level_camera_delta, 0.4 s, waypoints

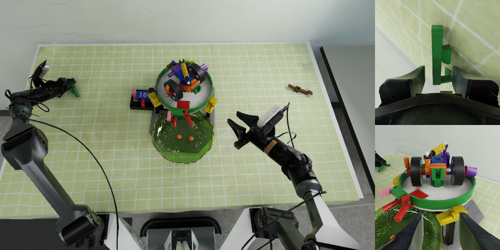R 173 637 309, -64 24 73, 75 -1 66, 33. L -490 834 563, 38 56 74, -72 68 -15, 38. Camera 868, 3 91 41, 100 -3 0

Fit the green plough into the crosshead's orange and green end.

R501500500500500500501 L500500500500501500462
